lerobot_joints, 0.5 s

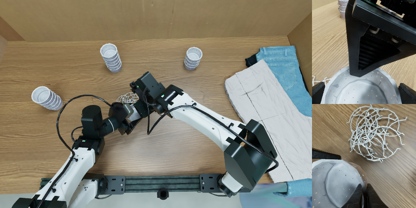R joints 44 107 79 -36 -12 9, 303 83 125, 17 44 -88, 63 -74 -25, 6. L joints -5 69 18 18 44 24, 278 109 131, 54 -74 -40, -81 -59 1, 76. Camera 75 32 801, 33 -2 -94, -2 -100 1
{"right_j1.pos": 44.3, "right_j2.pos": 107.4, "right_j3.pos": 79.3, "right_j4.pos": -35.6, "right_j5.pos": -11.5, "right_j6.pos": 8.8, "right_grip.pos": 6, "left_j1.pos": -4.9, "left_j2.pos": 69.4, "left_j3.pos": 17.9, "left_j4.pos": 17.8, "left_j5.pos": 43.8, "left_j6.pos": 23.8, "left_grip.pos": 83}

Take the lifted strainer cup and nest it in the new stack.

{"right_j1.pos": 43.0, "right_j2.pos": 107.3, "right_j3.pos": 78.9, "right_j4.pos": -35.6, "right_j5.pos": -12.1, "right_j6.pos": 7.7, "right_grip.pos": 0, "left_j1.pos": -2.8, "left_j2.pos": 68.2, "left_j3.pos": 17.5, "left_j4.pos": 16.2, "left_j5.pos": 45.7, "left_j6.pos": 25.6, "left_grip.pos": 100}
